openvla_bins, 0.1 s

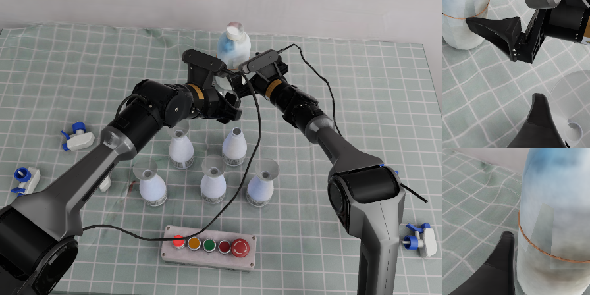R 55 -197 931, -54 -57 62, 83 -47 29, 86. L 7 -94 761, 48 -14 87, 83 41 -39, 46. Camera 861, 3 -44 -90

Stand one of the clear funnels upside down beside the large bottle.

126 129 118 124 116 134 119 121 124 131 121 135 119 104
